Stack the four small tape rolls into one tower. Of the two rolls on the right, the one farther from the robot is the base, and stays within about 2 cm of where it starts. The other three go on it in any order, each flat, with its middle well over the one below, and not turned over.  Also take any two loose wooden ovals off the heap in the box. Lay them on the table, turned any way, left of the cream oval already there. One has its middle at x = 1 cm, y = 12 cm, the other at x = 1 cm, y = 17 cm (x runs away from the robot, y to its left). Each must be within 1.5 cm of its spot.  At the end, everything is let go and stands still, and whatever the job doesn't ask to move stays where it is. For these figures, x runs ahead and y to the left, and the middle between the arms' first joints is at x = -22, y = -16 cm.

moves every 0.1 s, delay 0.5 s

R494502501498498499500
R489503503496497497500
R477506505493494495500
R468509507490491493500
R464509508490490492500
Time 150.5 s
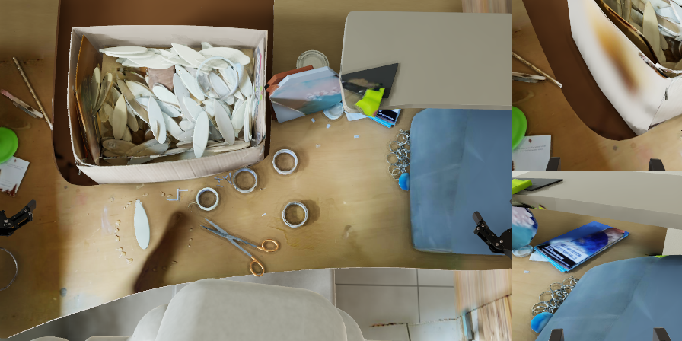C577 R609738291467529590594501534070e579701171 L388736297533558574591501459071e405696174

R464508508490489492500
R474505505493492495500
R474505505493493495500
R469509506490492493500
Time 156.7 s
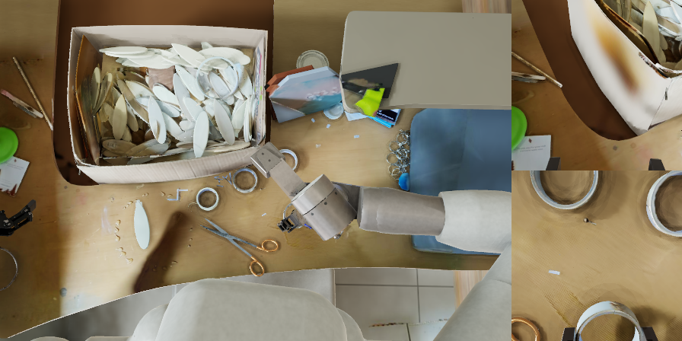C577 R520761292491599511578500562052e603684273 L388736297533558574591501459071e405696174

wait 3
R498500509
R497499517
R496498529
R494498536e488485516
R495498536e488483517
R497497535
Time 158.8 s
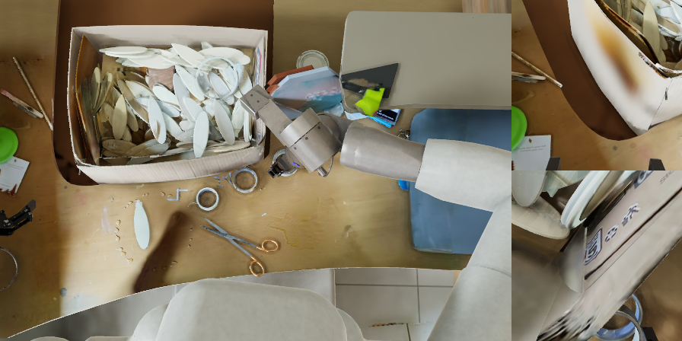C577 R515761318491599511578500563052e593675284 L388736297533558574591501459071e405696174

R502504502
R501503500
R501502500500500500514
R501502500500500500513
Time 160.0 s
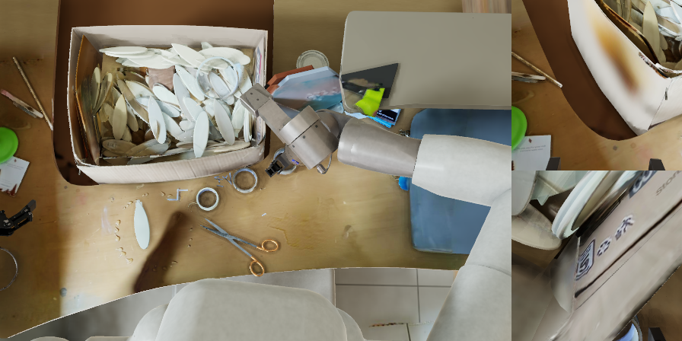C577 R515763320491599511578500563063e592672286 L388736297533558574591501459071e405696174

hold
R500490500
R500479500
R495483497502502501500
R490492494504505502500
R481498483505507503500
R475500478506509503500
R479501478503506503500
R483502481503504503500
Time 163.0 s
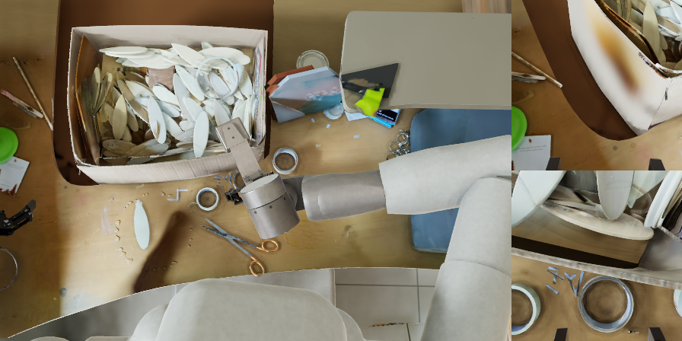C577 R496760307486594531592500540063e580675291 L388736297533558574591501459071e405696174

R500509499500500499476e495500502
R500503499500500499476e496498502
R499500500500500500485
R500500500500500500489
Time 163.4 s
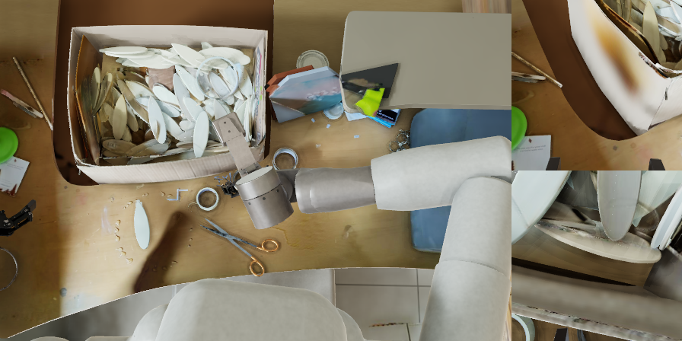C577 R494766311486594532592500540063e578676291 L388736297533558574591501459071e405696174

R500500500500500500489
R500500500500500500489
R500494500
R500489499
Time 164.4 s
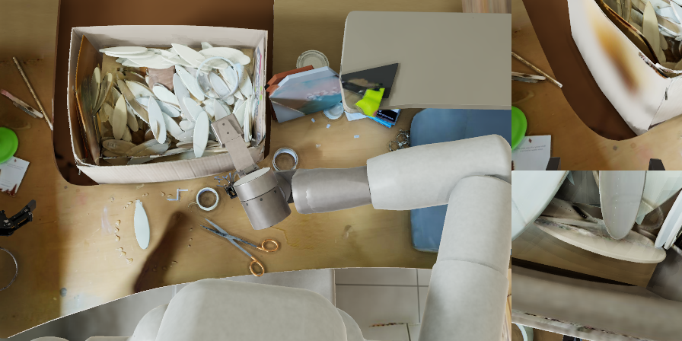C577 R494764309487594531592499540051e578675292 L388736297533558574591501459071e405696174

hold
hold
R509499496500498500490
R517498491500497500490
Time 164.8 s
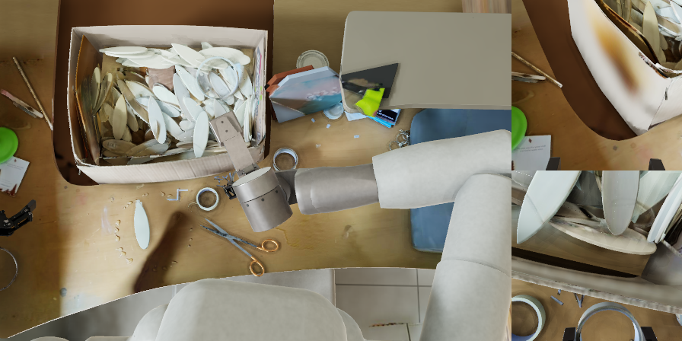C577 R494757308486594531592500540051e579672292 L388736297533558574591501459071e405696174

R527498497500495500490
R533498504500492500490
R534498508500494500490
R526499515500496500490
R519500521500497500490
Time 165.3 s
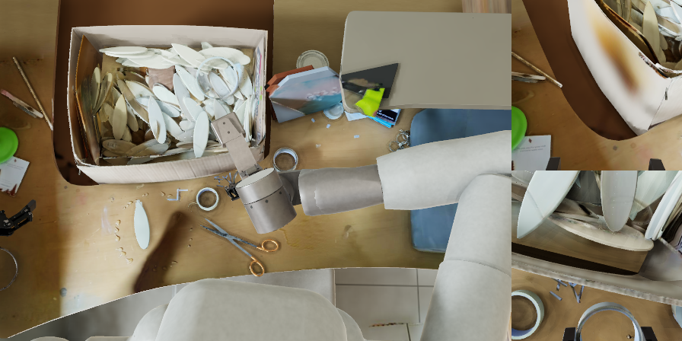C577 R497756306486594531591500542051e583671290 L388736297533558574591501459071e405696174

R516499523501498499490
R513499519
R509500514500499500490
R507502511
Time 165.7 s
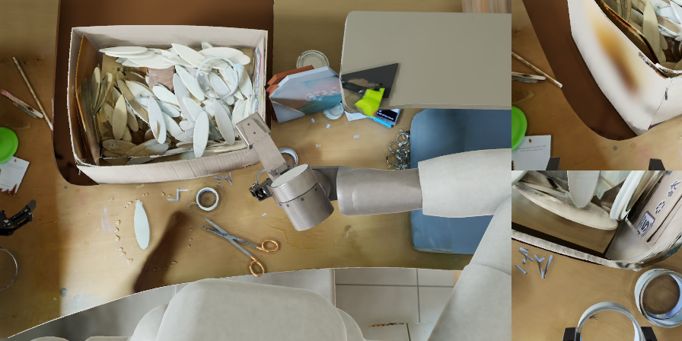C577 R509756310482594529585501552051e594666285 L388736297533558574591501459071e405696174

R506504509
R505504507500499500490
R504504505
R504504505
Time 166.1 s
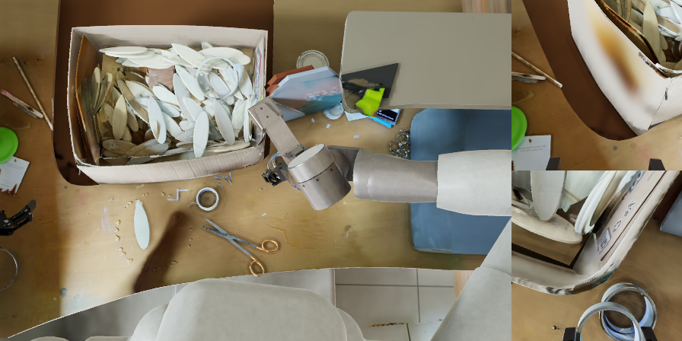C577 R513756316481594529584500554051e598665283 L388736297533558574591501459071e405696174

R503503503e502505498
R502504500e502507498
R501506500
R501505500
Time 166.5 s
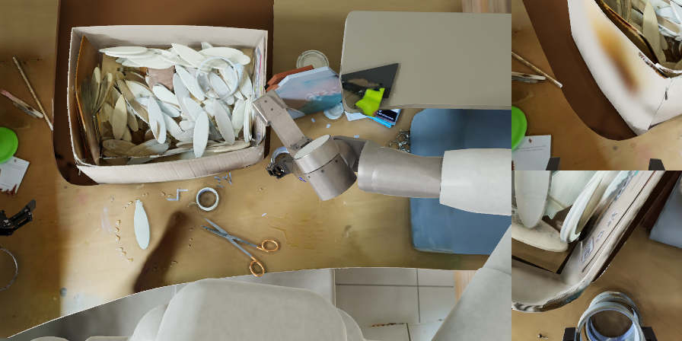C577 R515757319481594529583500555051e599665282 L388736297533558574591501459071e405696174

R500503500
R500502499500500500514
R500502499500500500513
R500501499500500500510
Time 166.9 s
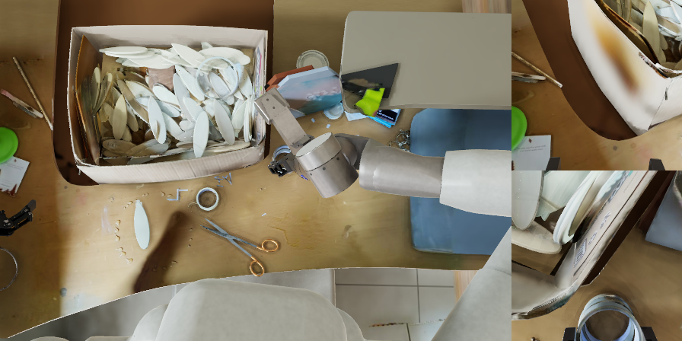C577 R515758320481594529583500555051e599666282 L388736297533558574591501459071e405696174

hold
hold
hold
hold
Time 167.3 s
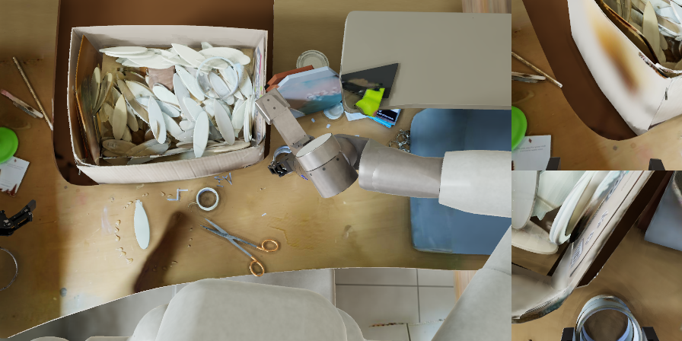C577 R515759320481594529584500555062e599666282 L388736297533558574591501459071e405696174

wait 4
R500490500
R500479500
R494482499501498500500
R488492496
R478498487499496500500
R471497482499494501500
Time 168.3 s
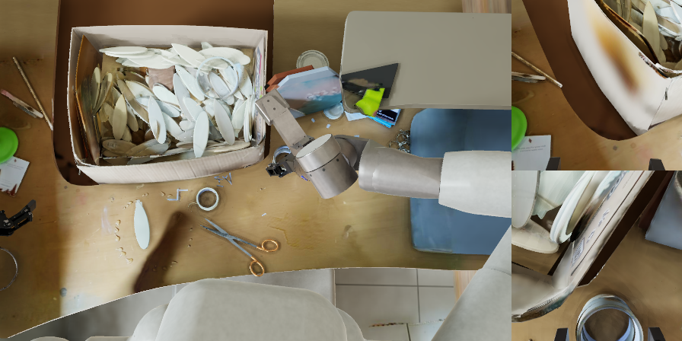C577 R516758319482594528584500555063e599666282 L388736297533558574591501459071e405696174

R477498486500495501500e488508507
R477500486500495500500e487511507
R472502482500494500500
R471502481499494501500
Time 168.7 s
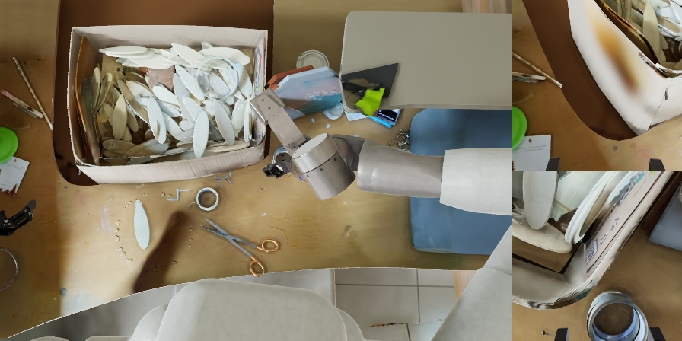C577 R511754317481594528582499557063e597665283 L388736297533558574591501459071e405696174

R472503481499494500495
R471505482500494500495
R472506482500494500500
R477506486500495500500
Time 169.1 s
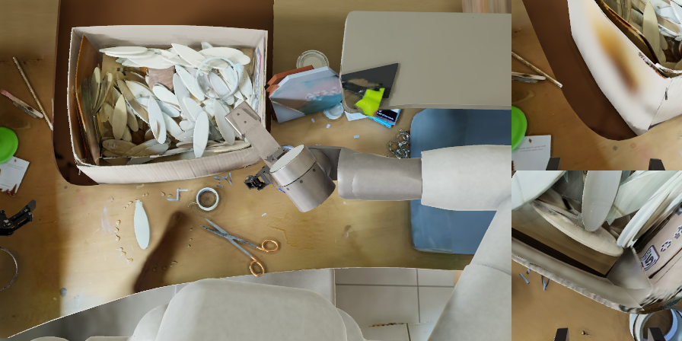C577 R501754311479594527577499564063e591668287 L388736297533558574591501459071e405696174

R482506489500497500500
R486505491500498500500
R488505492500497500500
R490504495
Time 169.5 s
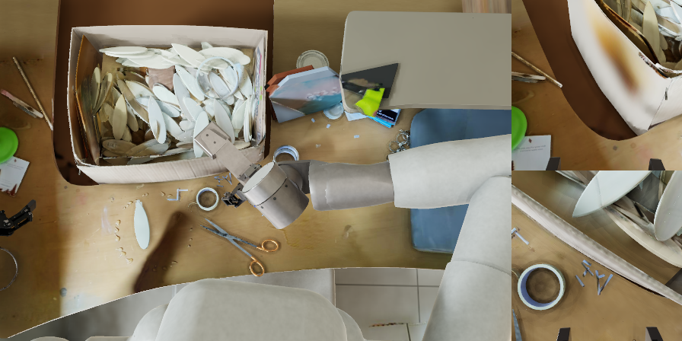C577 R489755303476594525571500570059e582671291 L388736297533558574591501459071e405696174

R493503496
R495502497500499500500
R496502497
R495502497
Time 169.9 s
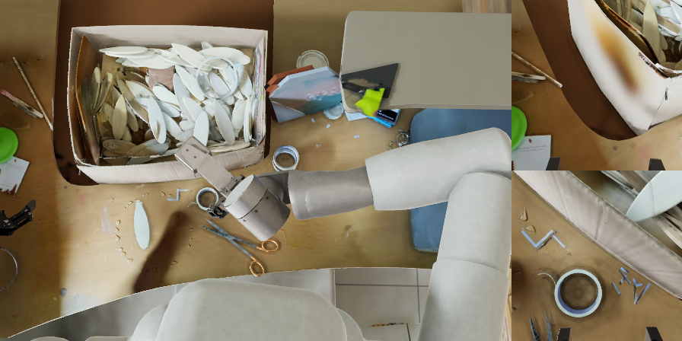C577 R483758299475594524568499573059e575673293 L388736297533558574591501459071e405696174

R495502498499499500500
R496502498
R496502498
R497501498
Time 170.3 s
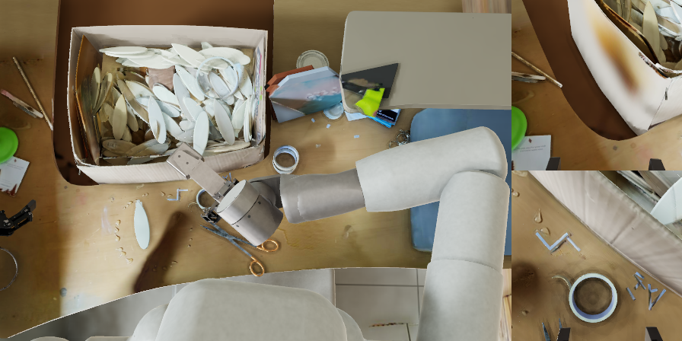C577 R481758298475594524567499574059e573674293 L388736297533558574591501459071e405696174

hold
hold
hold
R496504504
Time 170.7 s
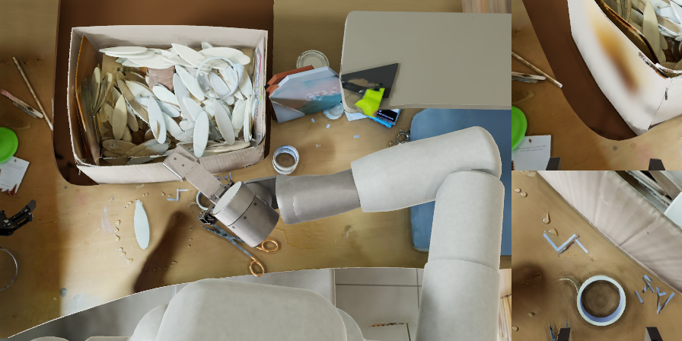C577 R479759297474594523566500575059e571675294 L388736297533558574591501459071e405696174

R492507507
R490514508
R489519508
R494518504
R498515500
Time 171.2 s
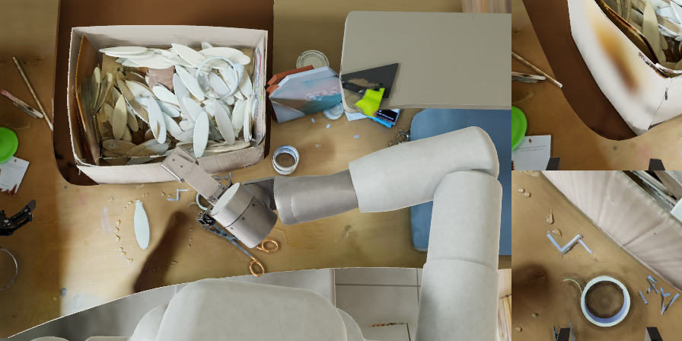C577 R478760298475594523567500574059e569676294 L388736297533558574591501459071e405696174

R500508499500499500475
R500503499500499500476
R500500500500499500485
R500500500500500500490
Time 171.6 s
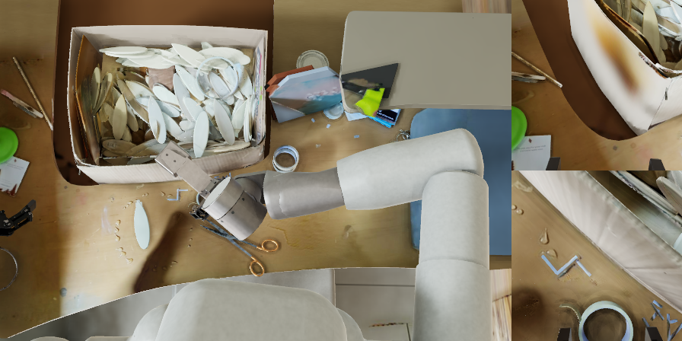C577 R474766301475594523567500575059e567678294 L388736297533558574591501459071e405696174

R500500500500500500490
R500500500500500500490
R500494500
R501489500
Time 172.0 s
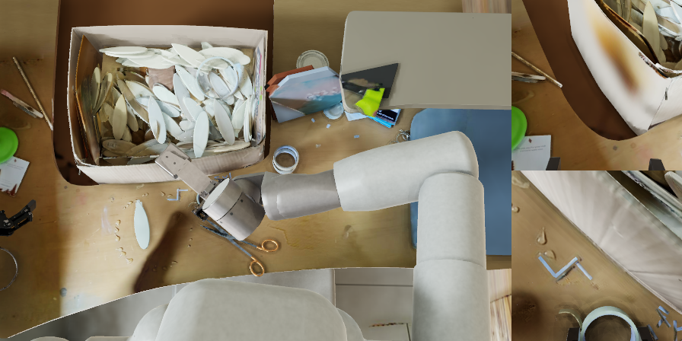C577 R474768300474594523566500575045e566679294 L388736297533558574591501459071e405696174

R503479503
R506473505
R504476506e511493500
R503482505e508497499
R502491501
R501497501
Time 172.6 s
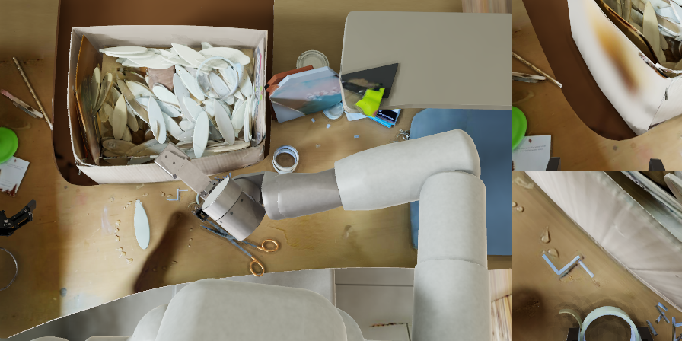C577 R475764300475594522566500575045e567677294 L388736297533558574591501459071e405696174

hold
hold
R507497499
R515495498
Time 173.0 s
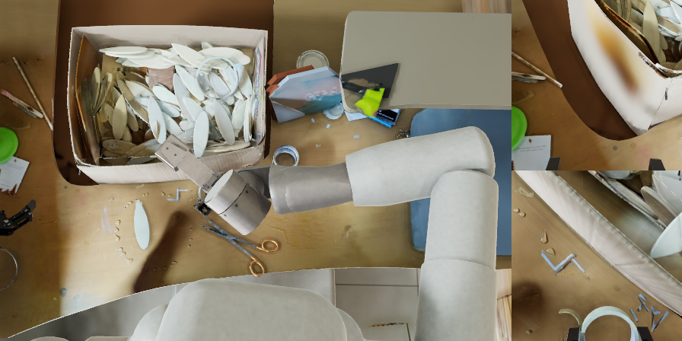C577 R476757301474594522566500575045e570675294 L388736297533558574591501459071e405696174

R526493499
R533492499
R528493500
R528494505
R532494510
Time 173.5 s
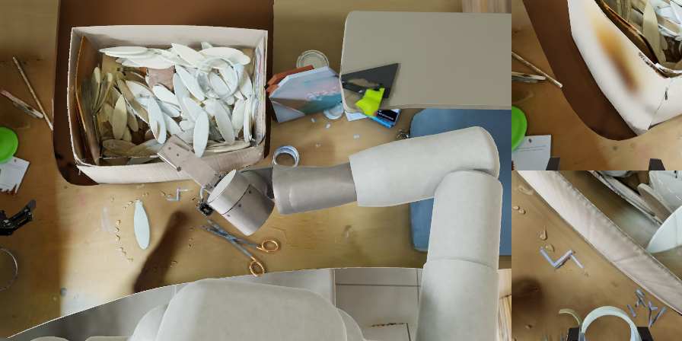C577 R479756301474594522566500575045e574674293 L388736297533558574591501459071e405696174

R533494513
R530496518
R528497523e526500483
R527498526e523501484
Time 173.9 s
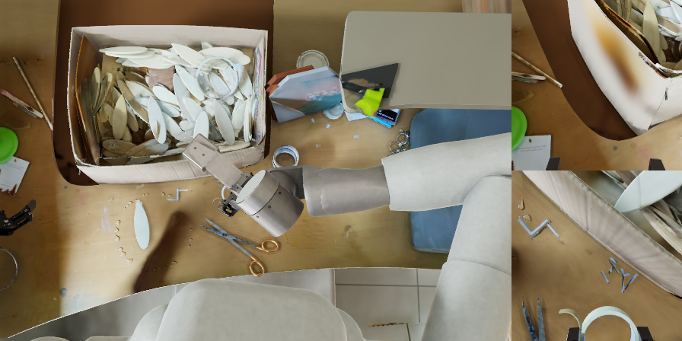C577 R491753301474594522566500575045e585670290 L388736297533558574591501459071e405696174

R523500523
R519500520
R515499518
R512499515
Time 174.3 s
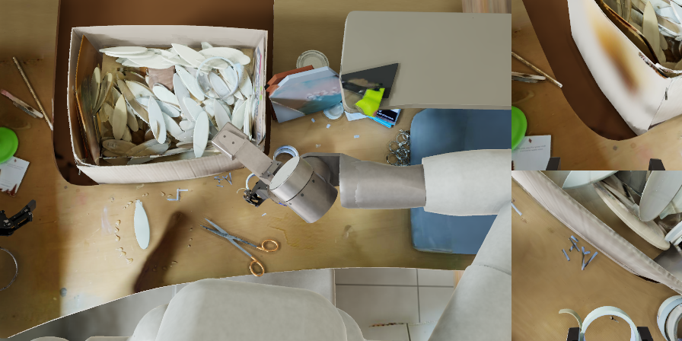C577 R503751308475594523565499576045e596668284 L388736297533558574591501459071e405696174

R509499512
R507501509
R505503507
R505504505
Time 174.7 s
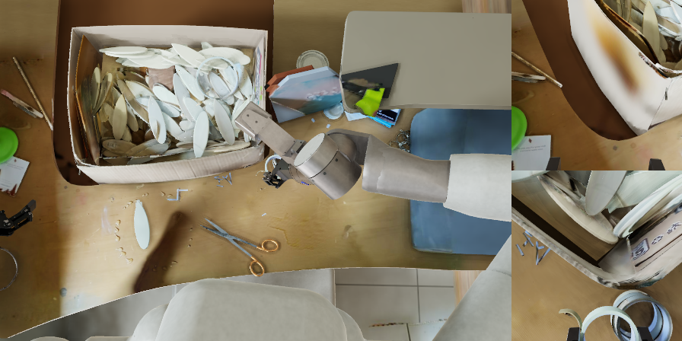C577 R511752315474594522566500575045e601667280 L388736297533558574591501459071e405696174

R504505503
R504504503
R502505501
R501506500
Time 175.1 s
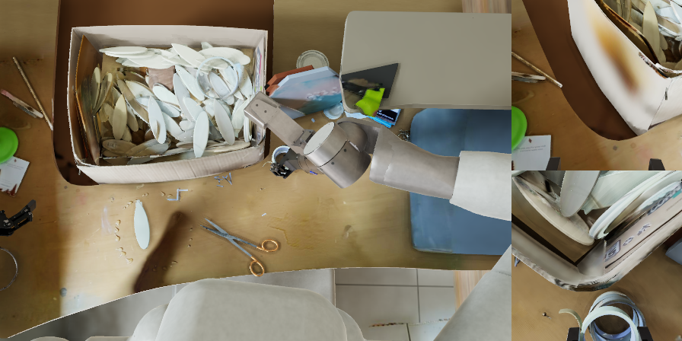C577 R514752319474594523566500575045e603667279 L388736297533558574591501459071e405696174

R500505500
R500503500e499496502
R500501500500500500514e499495502
R500500500500500500513
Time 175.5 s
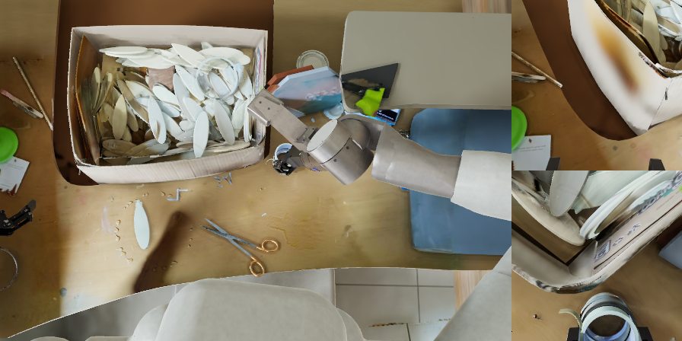C577 R515754320475594523566499575045e603667278 L388736297533558574591501459071e405696174

R499500500500500500510
hold
hold
hold
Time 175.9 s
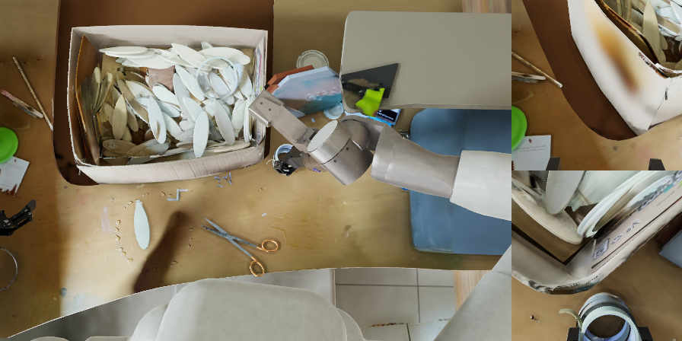C577 R516755320475594523566500575047e603667278 L388736297533558574591501459071e405696174

hold
hold
hold
hold
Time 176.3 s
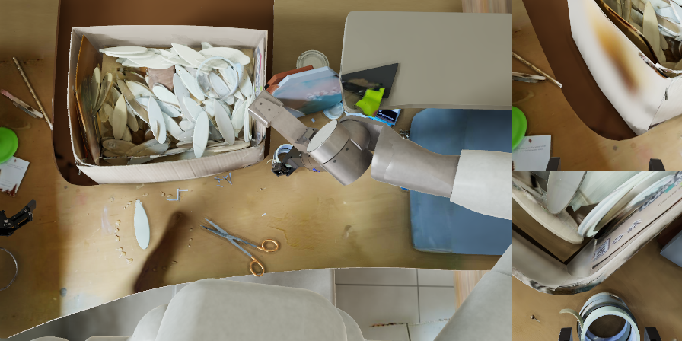C577 R515755320475594523566500575057e603666279 L388736297533558574591501459071e405696174

hold
R500490500
R500479500
R502477500
R504481499
R512480492
R518477486
R516481488
R512486491
R506492495
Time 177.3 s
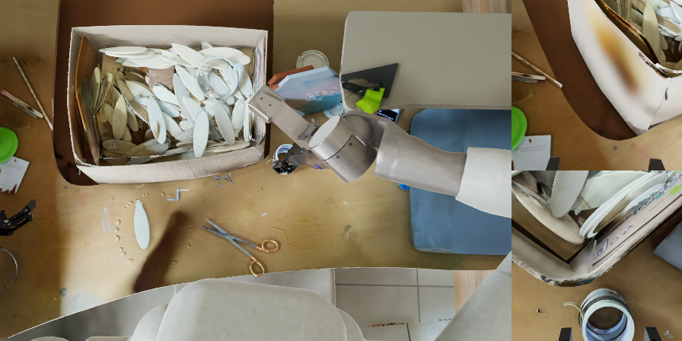C577 R516748319475594522566500575057e605663277 L388736297533558574591501459071e405696174

R502497499e502494498
Re500495500
hold
hold
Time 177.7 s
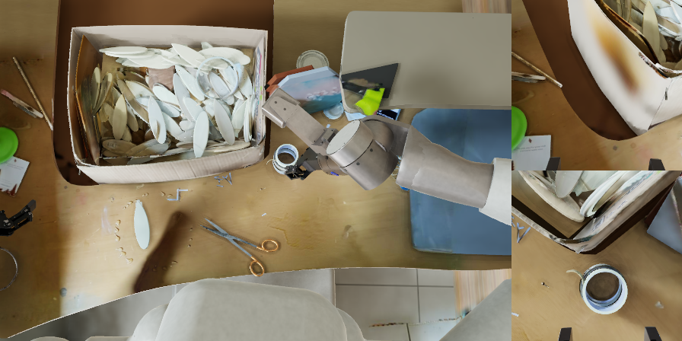C577 R522740314475594523566500575057e610660272 L388736297533558574591501459071e405696174

hold
hold
hold
hold
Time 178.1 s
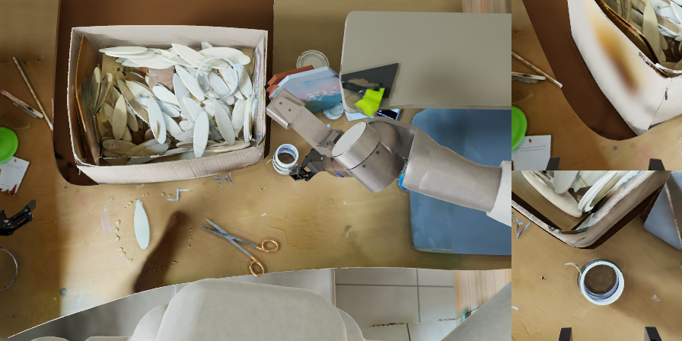C577 R523740314475594523566500575057e611658271 L388736297533558574591501459071e405696175

hold
L504499504499500499500
L508498508498501499500
L510496509
L510496509499501499500
L511496510498501498500
L511496512498501499500
L511496511498501499500
L512495511498501498500
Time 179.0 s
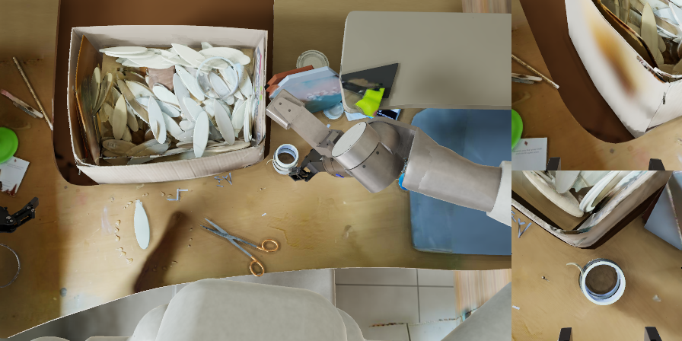C577 R522740314475594523566500575057e611658271 L391736299533560573591499459071e403696176

L512496511498501499500
L508497508
L509497508499501499500
L510497509498501498500
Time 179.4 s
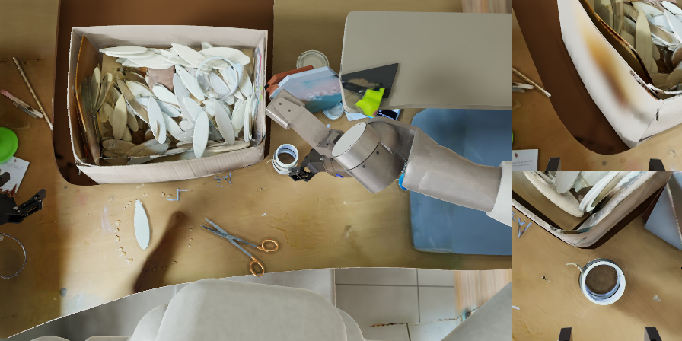C577 R523740314475594523566500575057e611658271 L395735303535562571591496459071e400697179

L512496511498501499500
L511496511498501499500
L512495511498501499500
L511496511498501499500
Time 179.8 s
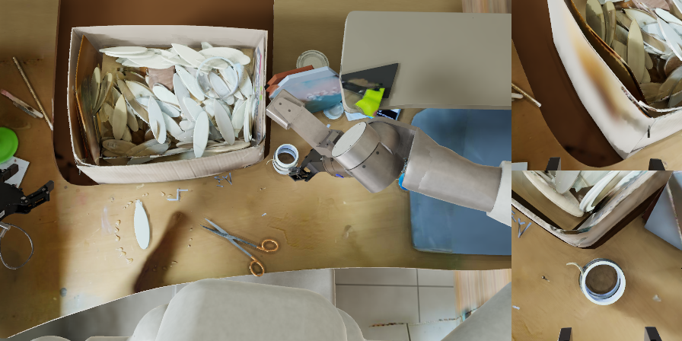C577 R523740314475594523566500575057e611658271 L398734306536563569591493458071e397698182

L512496511498501499500
L508497508
L509497508499501499471
L511499509498500499471
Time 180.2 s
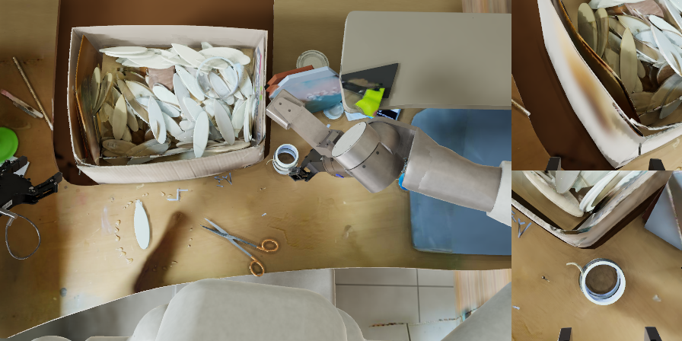C577 R523740314475594523566500575057e611658271 L402733310538565566590490458071e394699186

L512499510498500500481
L513498510498500500500
L513498510498500500500e489498513
L513498510498500499500e488497514
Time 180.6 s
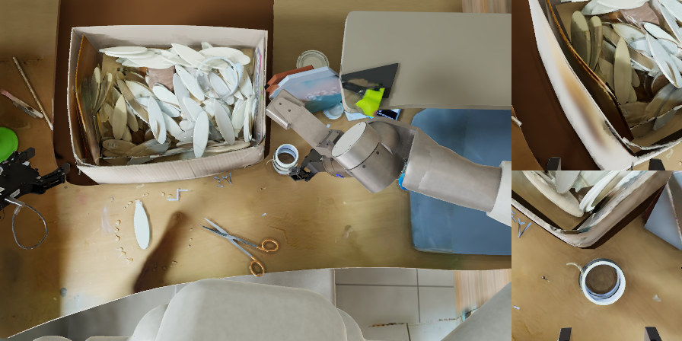C577 R523740314475594523566500575057e611658271 L406732313539566564590487458060e391700191

L512500509497500500500
L509499507
L510499507499500500500
L511501508498499501500e492499514
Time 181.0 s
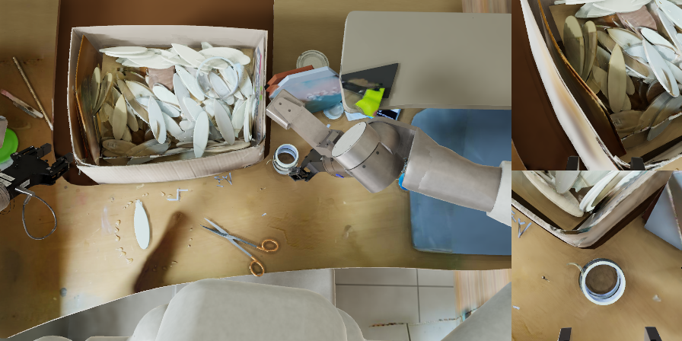C577 R523740314475594523566500575057e611658271 L410732317539568562590485460042e389702196

L513500509497499501500e491498516
L513502508497499501500
L513501510498499501500
L514500510497499500500e492499518
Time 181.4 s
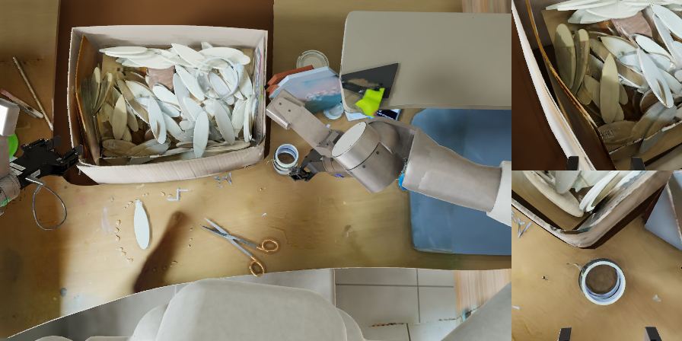C577 R523740314475594523566500575057e611658271 L414732320538571560591484461042e386702202

L514500510498499500500e485489518
L506502506
L508503504497499502500
L511503506496497502500
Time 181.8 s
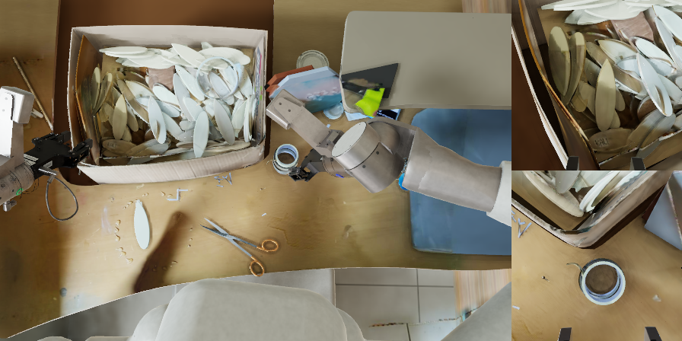C577 R523740314475594523566500575057e611658271 L419733323535574557592484464042e384703208

L512503508497498502500
L512504508498498502500
L512504508497498502500e495496521
L513503508497498501500e493493522
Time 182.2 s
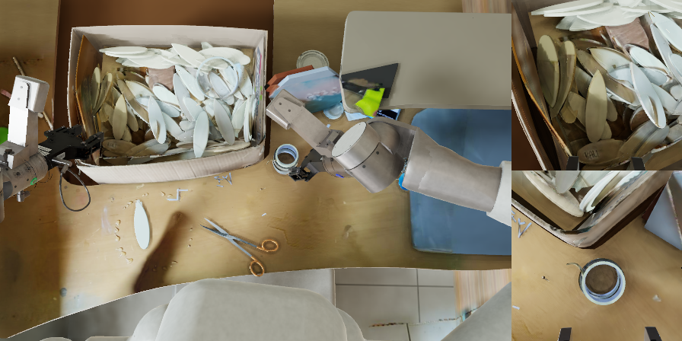C577 R523740314475594523566500575057e611658271 L423734326534576556593483467042e381702214

L510503509497497503500
L507502505
L510501505499498501500e491485514
L511504504498496501500e489481518
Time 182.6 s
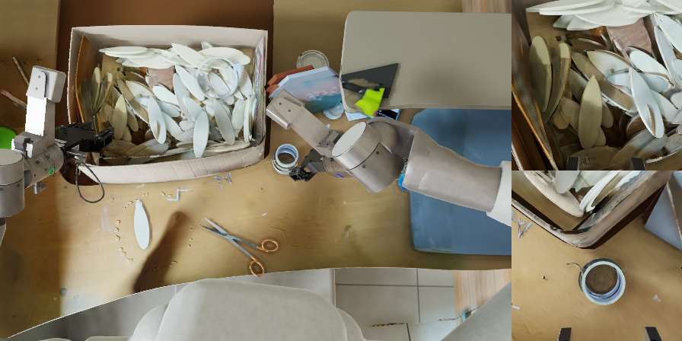C577 R523740314475594523566500575057e611658271 L429736329529580553595484472042e379701223

L510505503497496503500
L513505504497496502500
L515504506497495502500e502497526
L512502505498496501500e498491522
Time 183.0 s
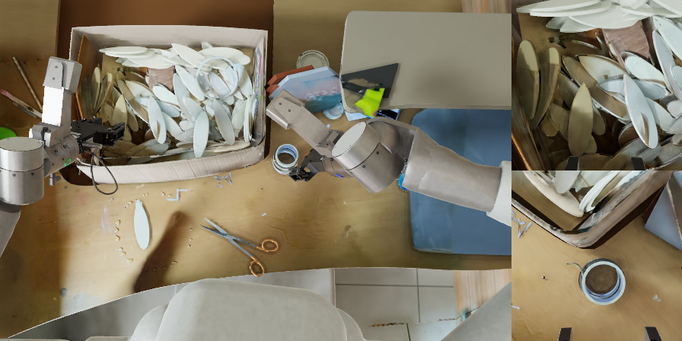C577 R523740314475594523566500575057e611658271 L433737331525582552596485477042e378699231

L509501504498497502500
L510504502497495502500
L513503502498495501500e505500520
L512503502498496501500e502494519
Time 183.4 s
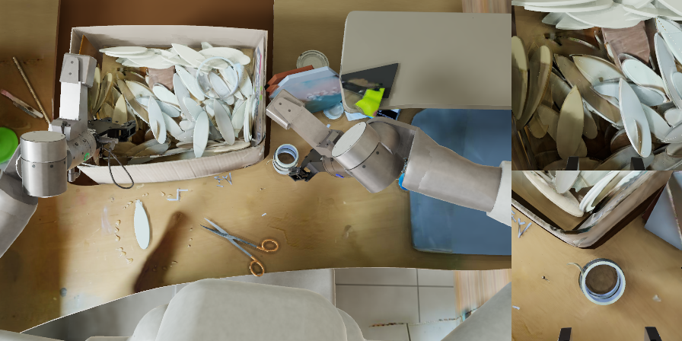C577 R523740314475594523566500575057e611658271 L437739332519585549598486485042e378698237

L507503502498496502500
L509502502498496501500
L507501501e500493513
L507501501499498501500e497488512
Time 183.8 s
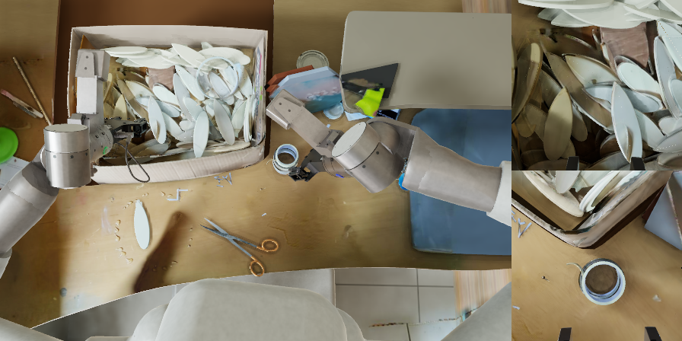C577 R523740314475594523566500575057e611658271 L441740333514587547599488492041e379698245

L503502501499497503500
L506502501499497501500
L506502500
L504501500499498501500
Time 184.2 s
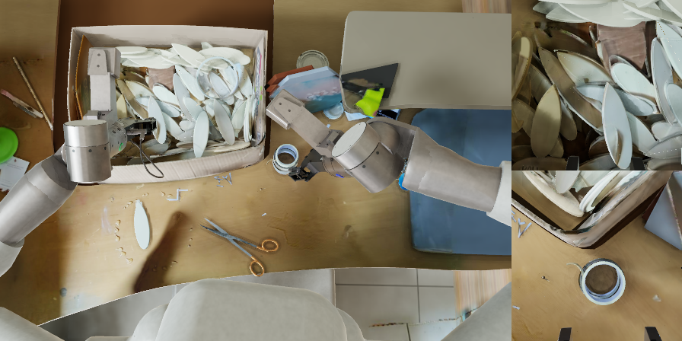C577 R523740314475594523566500575057e611658271 L445741333511588546599489497042e381697251

L503502500499497501500e497482514
L502501502500498502500
L502501501499498502500
L504501500499498501500e500486513
